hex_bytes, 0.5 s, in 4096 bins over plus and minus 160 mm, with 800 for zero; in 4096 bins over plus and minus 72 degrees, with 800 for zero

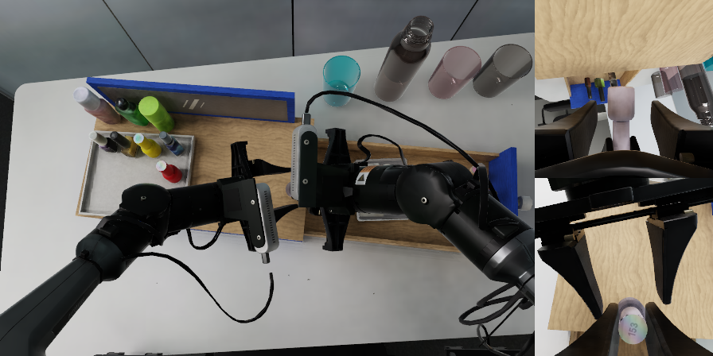R 9 575 111, -60 78 17, 5 -18 98, 17. L -15 610 117, 78 58 25, -15 -21 97, 52. Camera 780, -7 97 22, 100 7 0

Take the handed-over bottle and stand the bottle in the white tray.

7F28048007F9804801E028037F57F2800800800787
